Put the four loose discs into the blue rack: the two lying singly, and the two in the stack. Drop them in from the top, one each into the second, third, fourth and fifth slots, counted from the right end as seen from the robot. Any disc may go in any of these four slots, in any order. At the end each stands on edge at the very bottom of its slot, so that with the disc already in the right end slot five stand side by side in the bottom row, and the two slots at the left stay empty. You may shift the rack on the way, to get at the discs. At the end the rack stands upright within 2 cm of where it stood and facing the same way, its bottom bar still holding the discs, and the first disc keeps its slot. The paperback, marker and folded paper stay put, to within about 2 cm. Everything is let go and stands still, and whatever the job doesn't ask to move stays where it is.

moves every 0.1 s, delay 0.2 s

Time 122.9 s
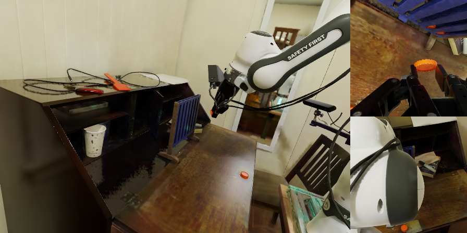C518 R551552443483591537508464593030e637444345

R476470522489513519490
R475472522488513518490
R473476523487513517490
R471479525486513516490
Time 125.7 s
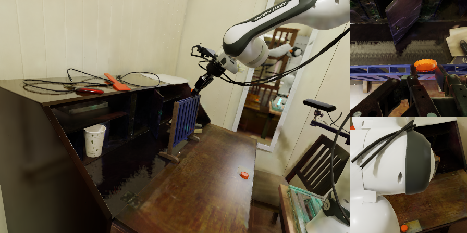C518 R528539459456587523546499589030e629445360

R501499498
R501499498
R501499498
R501499498
R501499498
R501499498
R503501497
R504503496
R504505496
R504506496
R504507497
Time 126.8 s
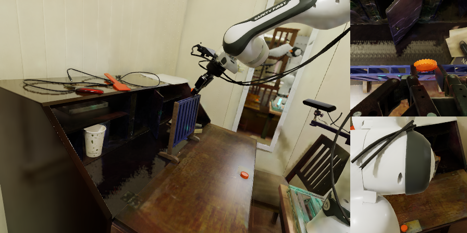C518 R528539459456587523545499589030e629445360

R503507498
R500506499
R498506501
R496505502
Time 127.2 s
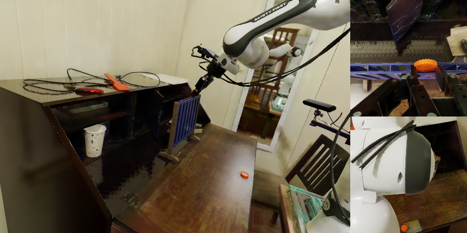C518 R529540459456587523545499589030e629445360

R496506503
R496506503
R496507504
R497507503
R498508503
R499507502
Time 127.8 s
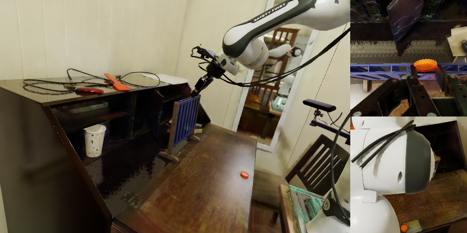C518 R528540459456587523545499589030e629445360

R501507501
R501507501
R501506501
R500506501
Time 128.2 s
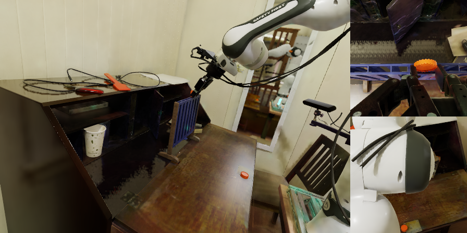C518 R528541459456587523545500589030e629445361

R500505501
R500505502
R500505501
R500505501
R500505501
R500505500
R501504500
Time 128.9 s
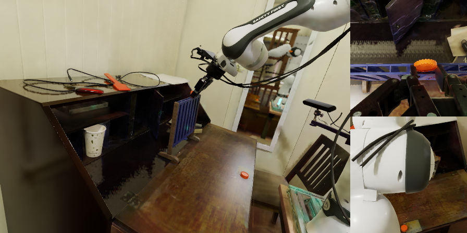C518 R528541459456587523545499589030e628445361

R501504500
hold
hold
hold
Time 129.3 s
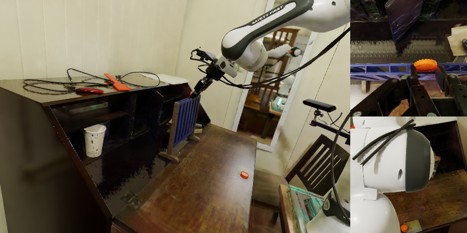C518 R528542459456587523545499589030e628446361

R500500500500499499523
R500500500500499499523
R500500500500499499523
R500499500500500499516
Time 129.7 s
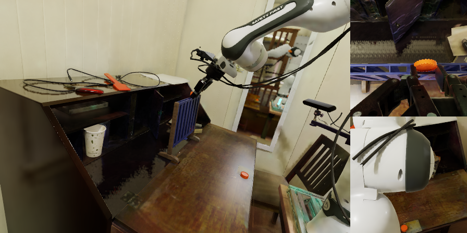C518 R528543459456587523545499589041e628446361

R500497500500500500507
R500497500
R500497500
R500497500
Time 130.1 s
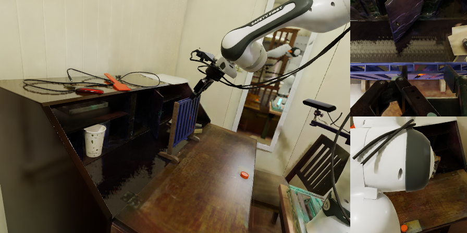C518 R528543459456587523545499589053e628446362

R500497500
R500497500
R500497500
R501498500
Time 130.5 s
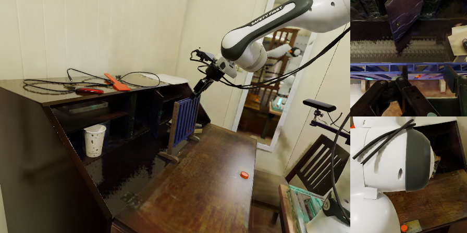C518 R528543459456587523545499589052e628446361

R505489497
R510481494
R521470488501498496500
R530464482503497494500
